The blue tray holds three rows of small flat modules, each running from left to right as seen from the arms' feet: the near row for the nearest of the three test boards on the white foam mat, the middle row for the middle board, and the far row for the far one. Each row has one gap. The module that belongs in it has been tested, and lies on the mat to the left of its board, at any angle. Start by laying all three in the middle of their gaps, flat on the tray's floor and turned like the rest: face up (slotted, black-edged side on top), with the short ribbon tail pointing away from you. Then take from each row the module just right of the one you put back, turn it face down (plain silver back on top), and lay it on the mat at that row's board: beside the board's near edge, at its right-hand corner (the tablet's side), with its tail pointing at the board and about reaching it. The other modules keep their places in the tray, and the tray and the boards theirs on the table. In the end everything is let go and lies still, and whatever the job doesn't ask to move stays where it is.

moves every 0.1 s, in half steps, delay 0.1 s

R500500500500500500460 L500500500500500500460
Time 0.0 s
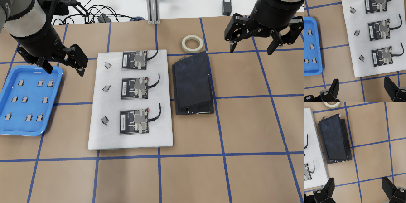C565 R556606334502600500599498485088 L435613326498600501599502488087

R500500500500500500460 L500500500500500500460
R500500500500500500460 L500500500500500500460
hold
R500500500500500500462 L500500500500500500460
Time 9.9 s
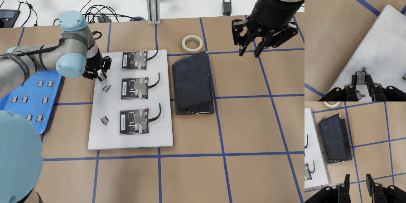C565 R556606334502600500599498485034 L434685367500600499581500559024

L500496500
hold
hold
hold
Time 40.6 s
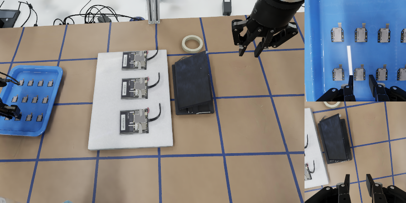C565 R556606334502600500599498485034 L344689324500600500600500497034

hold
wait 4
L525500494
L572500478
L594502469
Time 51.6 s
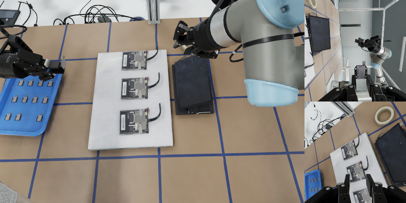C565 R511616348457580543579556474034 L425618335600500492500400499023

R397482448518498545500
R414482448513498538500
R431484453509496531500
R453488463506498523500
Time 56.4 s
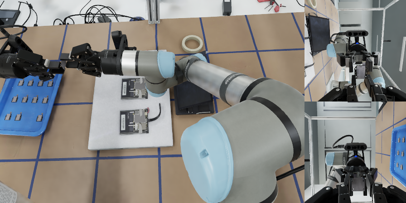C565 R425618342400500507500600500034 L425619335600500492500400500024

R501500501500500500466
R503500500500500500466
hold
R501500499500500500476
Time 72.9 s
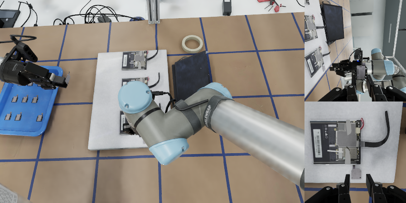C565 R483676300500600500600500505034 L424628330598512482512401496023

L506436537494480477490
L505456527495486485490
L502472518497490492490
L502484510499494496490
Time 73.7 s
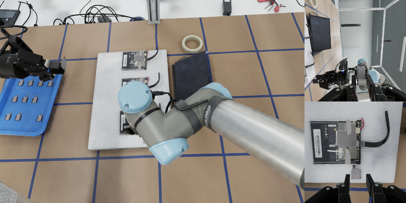C565 R483676300500600500600500505034 L425619335600501492501400500023

R480498514502504507500
R457494533506510517500
R432488556509518528500
R405480581512526539500
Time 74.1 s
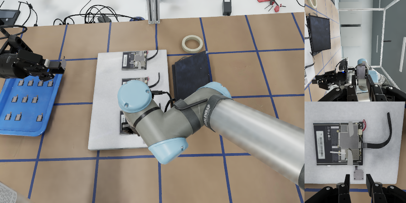C565 R481675301497600500600503504034 L425619335600501492501400500023

R382468605515532551500
R361454624515534562500
R345436640517536572500
R338416650517536580500
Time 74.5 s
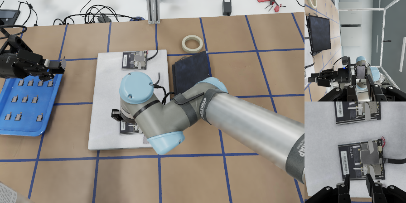C565 R467672313478597508597523493034 L425619335600501492501400500023

R337396654517534589500
R344378653516530593500
R355360644514524597500
R371348628513516599500
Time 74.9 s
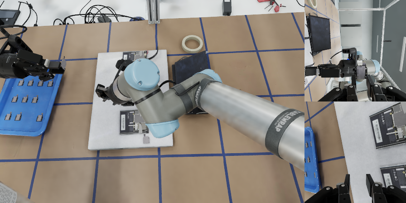C565 R447661331447583520581556482034 L425619335600501492501400500023

R392340609512508597500
R412340585512500595500
R436346560511492589500
R457358536513486582500
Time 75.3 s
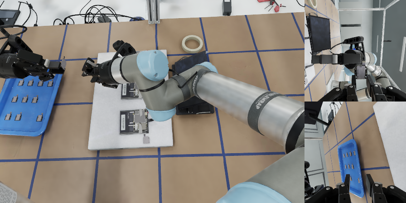C565 R433642345420553527550585482034 L425619335600501492501400500023

R476374513514480575500
R491394494515476565500
R505414480515474556500
R514436469514472546500
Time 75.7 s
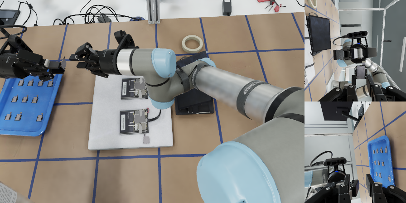C565 R428625348405523523521597490034 L425619335600501492501400500023

R519456463513474538500
R522472463512476528500
R521484467510480521500
R517492477509484514500
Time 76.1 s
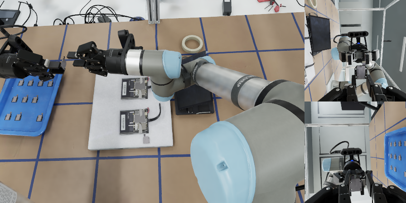C565 R430618344401505513505600497034 L425619335600501492501400500023

R511498486506490508500
R507500493503494506500
R506502497
R503502500
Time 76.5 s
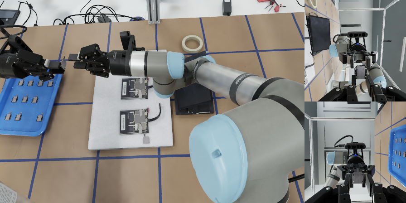C565 R431618341400500508500600500034 L425619335600501492501400500023

hold
hold
hold
hold
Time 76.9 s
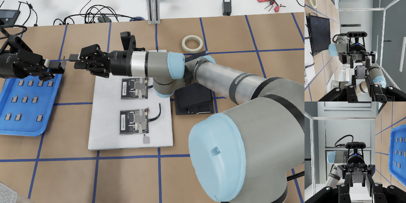C565 R432618341400500507500600500034 L425619335600501492501400500024

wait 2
R486500503
R459500505
R443500504
R449500501
R462500499
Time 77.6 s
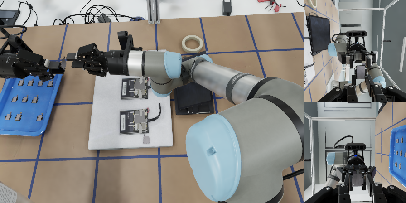C565 R428618342400500508500600500034 L425619335600501492501400500024

R477500498
R487500499
R493500499
R497500497
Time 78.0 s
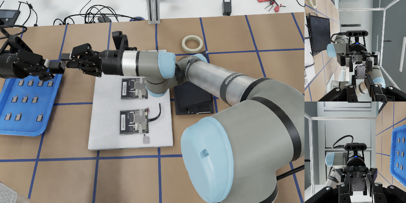C565 R425618342400500508500600500034 L425619335600501492501400500024

hold
hold
R501500499500500500466
R501500499500500500466
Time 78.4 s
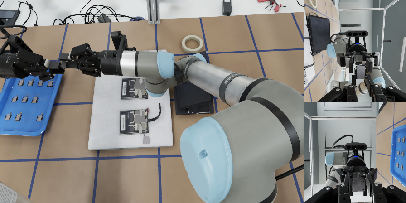C565 R424618342400500507500600500034 L425619335600501492501400500024

R501500499500500500466
hold
R500498500500500500476
R500498500500500500476
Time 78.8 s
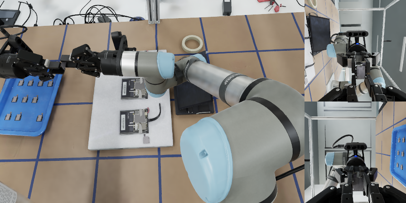C565 R424618342400500508500600500024 L425619335600501492501400500024

R500498500500500500476
hold
L500500500499500499514
L500500500499500499510
L500500500499500499510
L500500500500500500510
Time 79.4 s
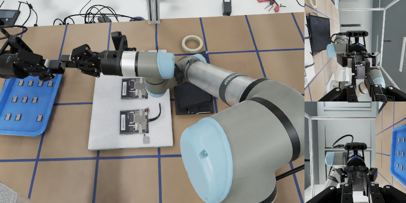C565 R424618342400500508500600500024 L425619335600500492500400500024

L500500500500500500510
hold
L497500500
L496500501
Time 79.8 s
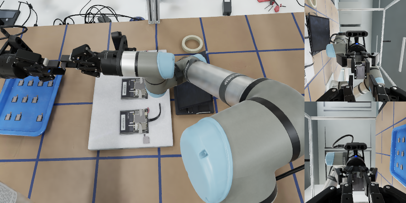C565 R424618342400500508500600500024 L425619335600500492500400500034

L494500500
L492500500
L492500500
L492500500
L492500500
L492500500
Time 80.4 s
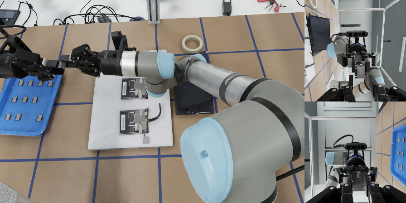C565 R424618342400500508500600500024 L424619336600500492500400500034

L492500500
L492500500
L493500499
L494500500
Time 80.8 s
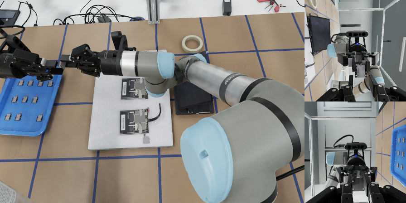C565 R424618342400500508500600500024 L423619336600500492500400500034

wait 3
L499502499
L497510494501504504500
L496524490502508507500
L493542485503514514500
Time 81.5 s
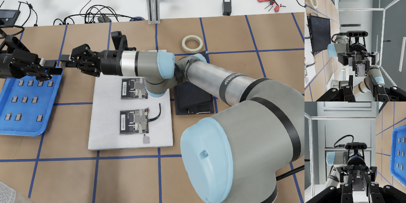C565 R424618342400500508500600500024 L423619335600501492501400500034

L490562479503518520500
L485582475505522527500
L478600473506526534500
L468618475506528542500
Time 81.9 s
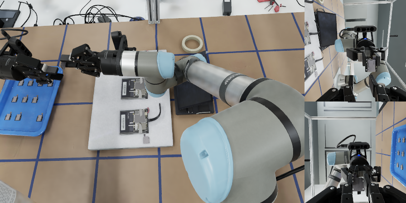C565 R424618342400500508500600500024 L421627333598510484510401498034

L457634478508530549500
L445648485507530556500
L431658497507528565500
L417664508508524572500
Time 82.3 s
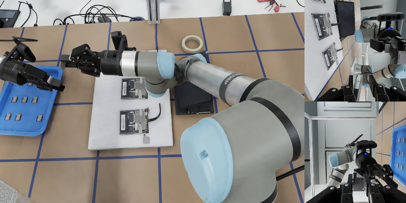C565 R424618342400500508500600500024 L415643330591531472530405492034

L403664523508520578500
L389662537511514583500
L378654552511508586500
L367642566516500587500
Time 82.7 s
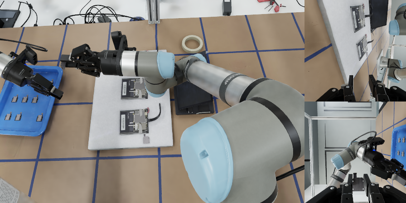C565 R424618342400500508500600500024 L405661332576556467554417486034

L358626577517494589500
L354608587521488587500
L354588593523482586500
L359568597524478582500
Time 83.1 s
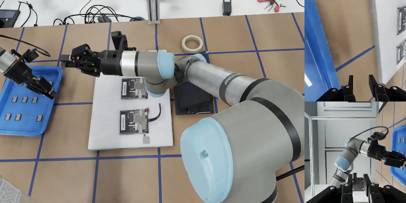C565 R424618342400500508500600500024 L388677341551582473581444482034

L364550597527474576500
L374532593528474569500
L387518585527472562500
L399506575525474552500
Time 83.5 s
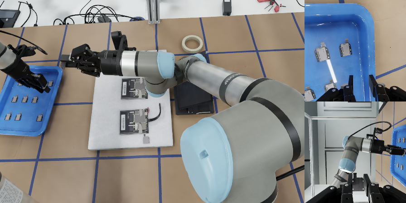C565 R424618342400500508500600500024 L371684352524596486596474486034

L416500564522476543500
L434496551519480535500
L454494536515486525500
L472496523510492515500
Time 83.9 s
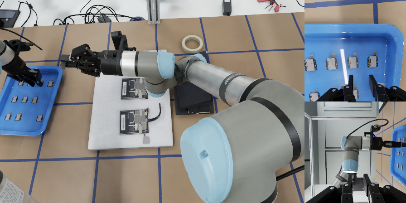C565 R424618342400500508500600500024 L359684361504600497600496495034

L486498514506496508500
L496500507
hold
hold
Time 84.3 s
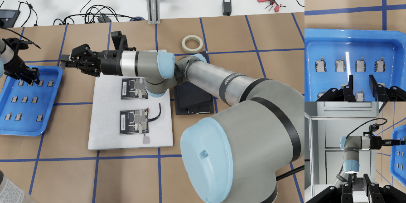C565 R424618342400500508500600500024 L357684363500600500600500497034

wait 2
R500502503499502499490
R499504513499504496490
R498510528497510492490
R495514545496514487490
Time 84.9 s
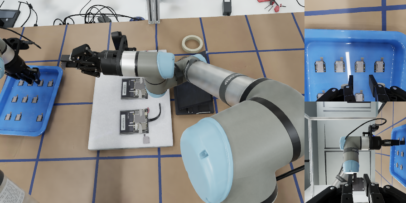C565 R424618342400500508500600499024 L358684363500600500600500497034

R494522561494520480490
R497536575492524473490
R501552585492528465490
R509572589491530455490
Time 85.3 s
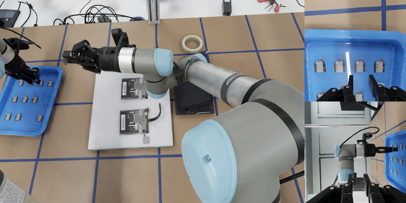C565 R424622349402508516508600496024 L358684363500600500600500497034

R518594587491532446490
R532616579490530438490
R548634566489526428490
R566650547489520420490
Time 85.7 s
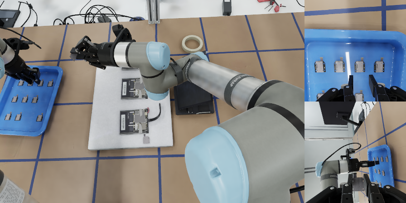C565 R425632360408529528528596490024 L358684363500600500600500497034

R587662525489512411490
R605666501487504407490
R624666475486496403490
R641658452483488403490
